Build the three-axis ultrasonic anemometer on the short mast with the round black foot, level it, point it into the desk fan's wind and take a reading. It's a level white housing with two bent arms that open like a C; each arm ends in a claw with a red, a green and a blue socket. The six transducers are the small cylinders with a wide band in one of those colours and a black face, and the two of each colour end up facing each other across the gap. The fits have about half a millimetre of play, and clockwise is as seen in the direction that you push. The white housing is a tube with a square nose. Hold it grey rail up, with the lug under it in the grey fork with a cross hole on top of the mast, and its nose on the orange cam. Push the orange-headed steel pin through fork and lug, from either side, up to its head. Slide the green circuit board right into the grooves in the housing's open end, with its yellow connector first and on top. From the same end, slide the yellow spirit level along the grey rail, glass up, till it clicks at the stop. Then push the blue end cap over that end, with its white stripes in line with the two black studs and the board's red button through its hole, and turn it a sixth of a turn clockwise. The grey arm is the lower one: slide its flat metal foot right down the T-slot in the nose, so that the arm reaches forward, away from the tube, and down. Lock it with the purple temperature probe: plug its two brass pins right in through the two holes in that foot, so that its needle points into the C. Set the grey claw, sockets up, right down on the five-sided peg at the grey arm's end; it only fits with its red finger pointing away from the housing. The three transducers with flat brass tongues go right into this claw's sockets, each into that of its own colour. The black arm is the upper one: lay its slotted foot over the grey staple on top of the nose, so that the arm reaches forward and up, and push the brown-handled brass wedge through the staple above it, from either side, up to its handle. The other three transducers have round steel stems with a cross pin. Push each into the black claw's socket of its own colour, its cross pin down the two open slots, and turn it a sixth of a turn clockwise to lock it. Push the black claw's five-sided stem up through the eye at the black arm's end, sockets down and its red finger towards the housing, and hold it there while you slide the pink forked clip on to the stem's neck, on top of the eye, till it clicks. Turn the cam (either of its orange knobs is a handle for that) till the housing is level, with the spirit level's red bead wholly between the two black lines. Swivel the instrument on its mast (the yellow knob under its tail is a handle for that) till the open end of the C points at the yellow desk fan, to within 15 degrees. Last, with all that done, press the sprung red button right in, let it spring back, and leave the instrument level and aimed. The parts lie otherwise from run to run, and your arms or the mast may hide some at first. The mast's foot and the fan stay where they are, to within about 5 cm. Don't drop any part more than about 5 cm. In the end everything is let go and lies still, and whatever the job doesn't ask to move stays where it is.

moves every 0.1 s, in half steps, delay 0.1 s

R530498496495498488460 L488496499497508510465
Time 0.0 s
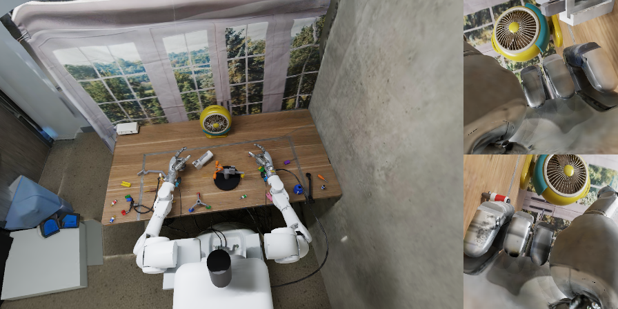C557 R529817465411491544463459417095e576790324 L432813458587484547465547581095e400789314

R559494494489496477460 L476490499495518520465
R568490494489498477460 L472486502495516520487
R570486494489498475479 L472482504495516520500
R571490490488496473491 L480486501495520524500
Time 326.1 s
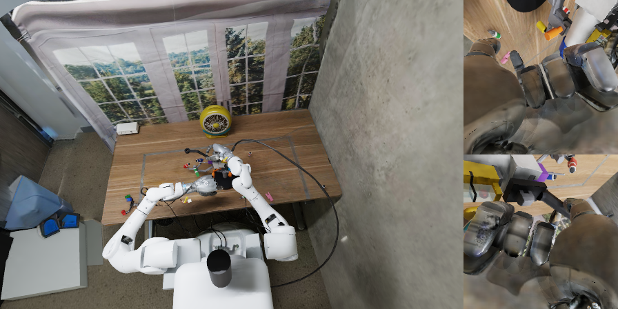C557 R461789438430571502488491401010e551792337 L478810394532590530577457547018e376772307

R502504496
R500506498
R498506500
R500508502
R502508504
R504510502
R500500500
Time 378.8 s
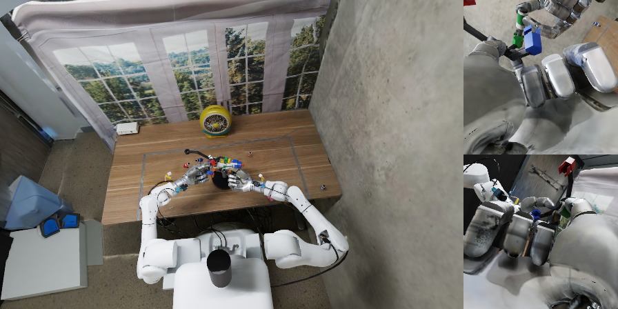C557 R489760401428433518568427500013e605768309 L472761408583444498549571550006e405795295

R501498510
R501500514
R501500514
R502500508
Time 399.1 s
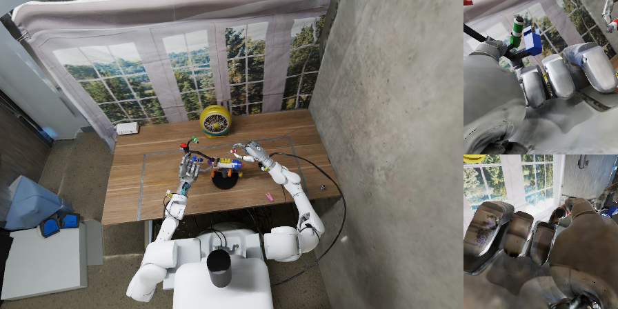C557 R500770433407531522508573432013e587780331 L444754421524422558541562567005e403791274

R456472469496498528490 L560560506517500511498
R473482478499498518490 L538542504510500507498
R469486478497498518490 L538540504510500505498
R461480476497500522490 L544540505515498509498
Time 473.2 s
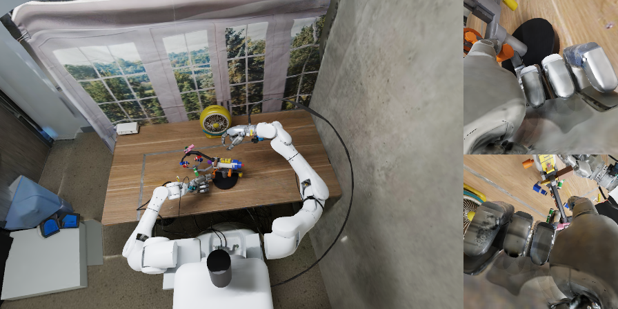C557 R490765436457583465549489414019e589747360 L470824424594499533499600504016e391785311

L520506499
L520504499
L520502499
L520500499
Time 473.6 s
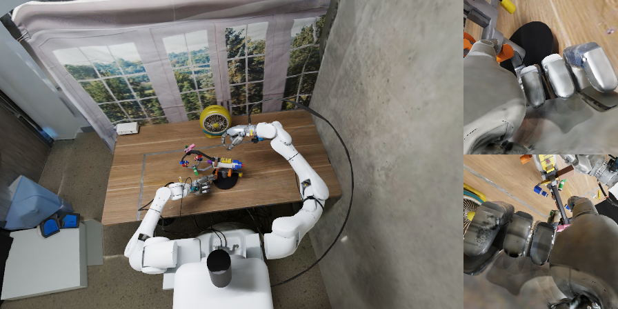C557 R490765436457583465549489414019e589747360 L474825424594499533499600504016e393786311

L518498499
L514498499
L516496499
L518494499
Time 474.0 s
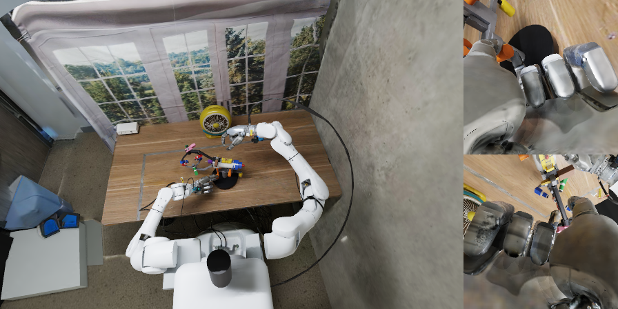C557 R490765436457583465549489414019e589747360 L476825423594500533499600504016e394787312

L518494499
L512496501
L508496500
L508496500
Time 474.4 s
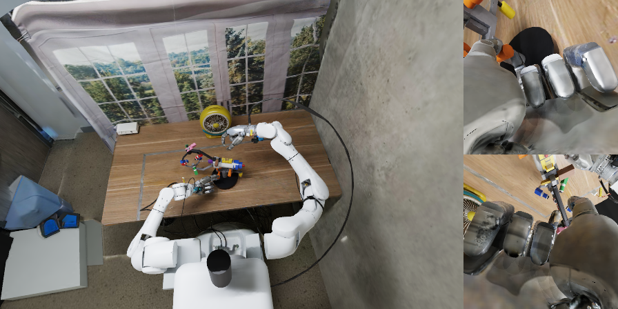C557 R490765436457583465549489414019e589747360 L477825423594500533499600504016e395787312

L508496500
L508496500
L508496500
L508496500
L508496500
L508496500502500498517
L508496500502500498517
L506496500500500498514
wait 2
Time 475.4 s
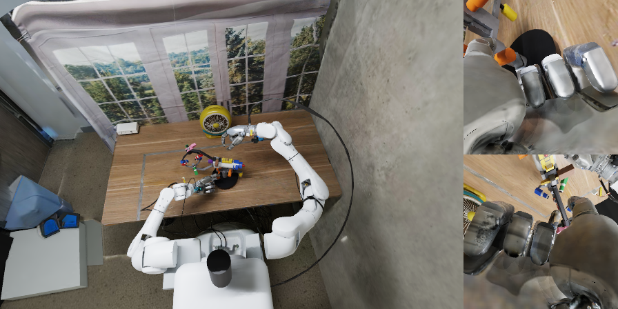C557 R490765436457583465549489414019e589747360 L478824423594499533500600505027e395787312

hold
hold
R528512498502506506512 L492502496
R554522497501510514512 L482502493
R578534499499514514506 L477500491
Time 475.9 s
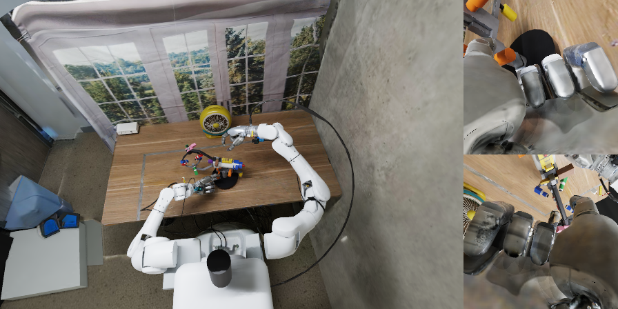C557 R492765436454582466548491413026e591748358 L478824423594499533500600504027e395787311

R554526501498510508500 L482500495
R550526497500510508500 L480500493
R556528495501512514500 L473500488
R576542497499516514500 L465500488
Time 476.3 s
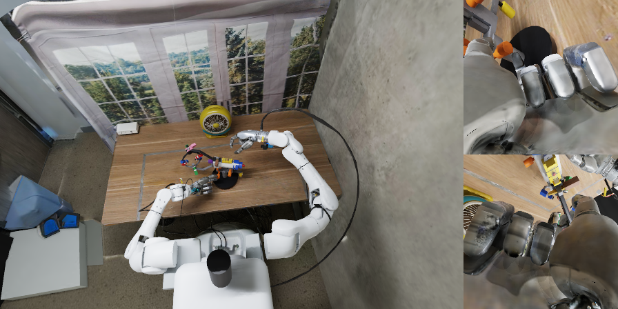C557 R502770435445578470543495410029e598750348 L474824422594499533500600504027e393786309

R552532497498512508500 L476500493
R548536497498514508500 L477482489510502503500
R550538497499516514500 L473462482518506505500
R564556494497518514500 L463454482522508507500
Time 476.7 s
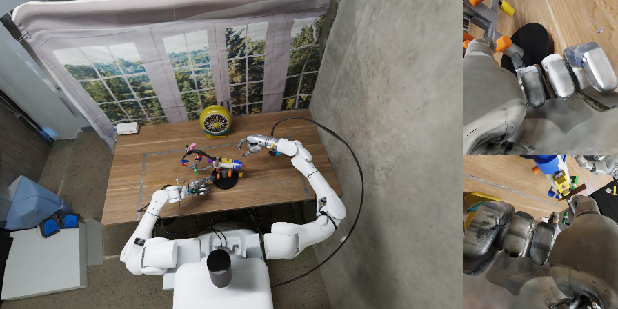C557 R512776435436573475535499406029e604751339 L469822420595498532499600509027e389784306

R545542493498512508500 L475470488514504505500
R537546492498514506500 L487472491514504505500
R536550494499518510500e509522450 L497464490518506505500
R545570489497522512500e507530444 L494452492522508505500
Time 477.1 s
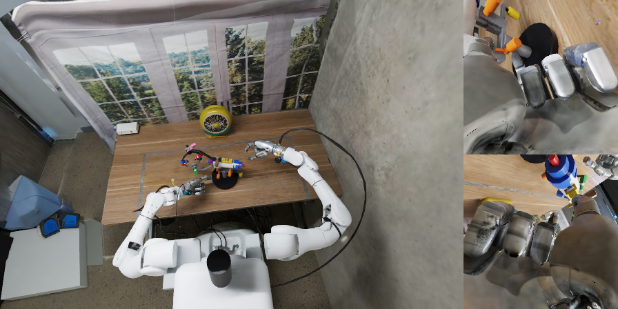C557 R521784434428567482525501403029e607752330 L465815417596499528495598520027e384781301

R529550490498514508500 L496468494514504503500
R519554489498514506500 L500470496514504503500
R514558495500518508500 L504462494520506505500
R517580489497520510500 L506452494522508505500
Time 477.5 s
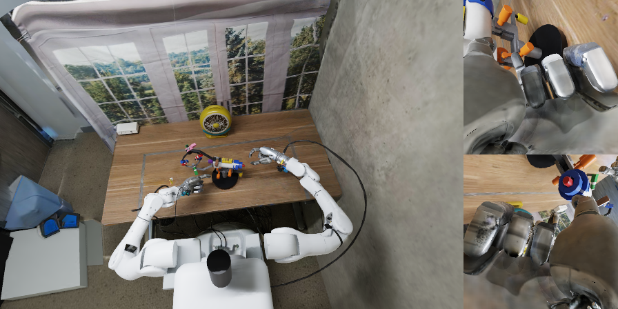C557 R526794433422562491513501401029e608757322 L465808417597498524494594532027e381779298

R509556489498512506500e492534469 L504470496514506503500
R501556490498512504500e488538471 L502470496514506503500
R494558496500518506500 L500462494518506505500
R491574491498520506500 L502452492522508505500
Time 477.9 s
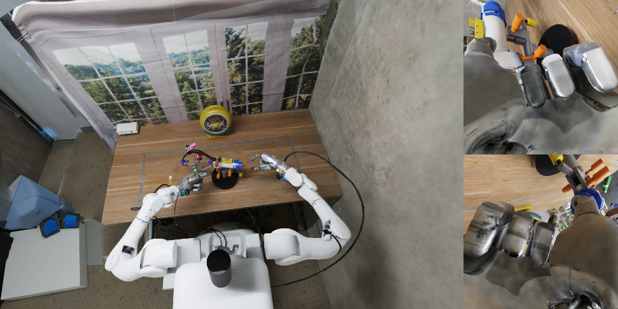C557 R527806432419559499502502400029e607762317 L466801416598499519493590543027e379777297

R493554490498510504500 L500470494514506505500
R487550489498508504500 L500488496
R486546495498510502500
R485552491496510502500
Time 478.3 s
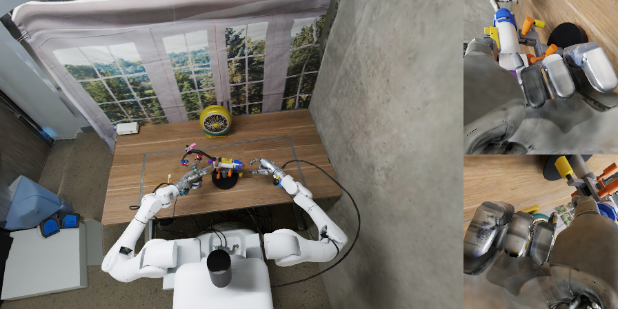C557 R525815431418557507493502400029e604768314 L466796415599499516492586551027e377775296

R485544491498506502500
R488534495498506502500
R492528496
R494522496498504502500
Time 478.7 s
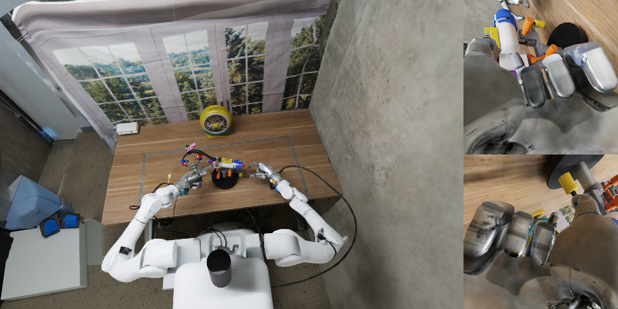C557 R523822431418556510489501401029e602772312 L466796415599500516492586551027e377775296

R496516496
R494514498
R492514500
R488516501
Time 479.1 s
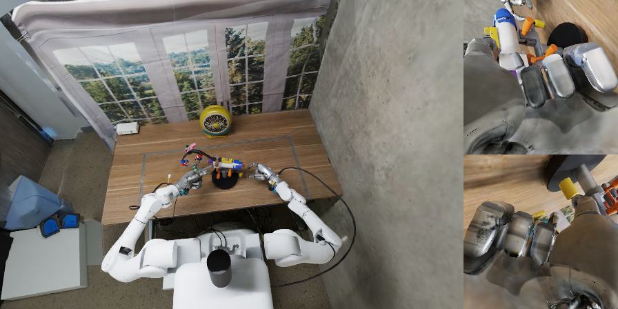C557 R522825430417555510488500401029e601773312 L466796415599500516492586551027e377775296

R488512503
R492508502
R498504500
hold
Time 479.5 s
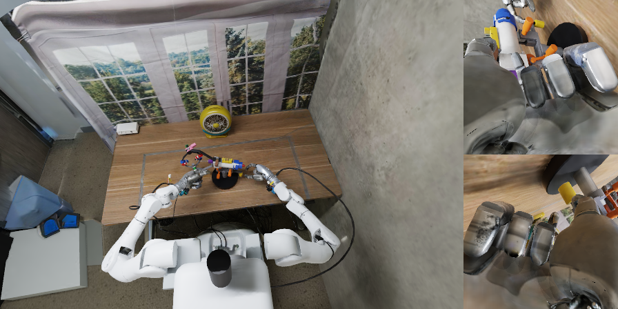C557 R520826430417555510487500401029e599775312 L466796415599500516492586551027e377775296

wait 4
R482516503
R462530504
R458530503
R466522504
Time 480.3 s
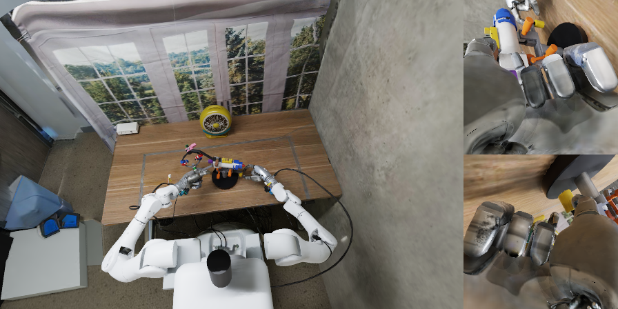C557 R516830431418556510487500401029e597777313 L466796415599500516492586551027e377775296

R480512507
R486508505
R494504504500500500469
R498502502500500500469
